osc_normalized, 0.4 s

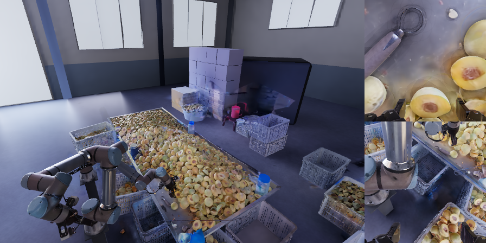R -8 -600 786, 45 19 -87, 65 -74 17, 87. L 653 -362 445, 41 -7 -91, 55 81 18, 76. Camera 106 -1429 1685, 45 79 -41, 87 -50 0

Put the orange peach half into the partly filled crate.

[0.000, 0.000, 0.000, 0.000, 0.000, 0.000, -1.00, 0.030, -0.002, -0.049, 0.003, -0.001, -0.049, -0.73]
